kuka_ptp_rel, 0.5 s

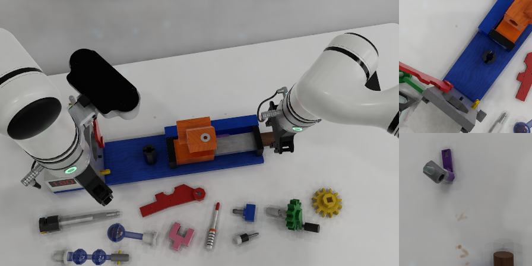R joints 56 107 63 58 41 -73 -47, 449 -131 75, 27 2 -96, -96 0 -27, 33. L joints -60 -79 -47 -87 109 -83 -6, 365 179 153, 10 0 -100, -78 -63 -8, 39. Camera 110 55 785, 45 -7 -89, -15 -99 0

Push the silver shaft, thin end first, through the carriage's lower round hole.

R: PTP_REL {A1 -0.35, A2 -0.13, A3 -0.02, A4 0.39, A5 -0.02, A6 0.07, A7 0.05}
R: GRIP(33.2)
L: PTP_REL {A1 4.95, A2 2.95, A3 3.26, A4 7.90, A5 -2.77, A6 4.51, A7 31.85}
L: GRIP(38.0)
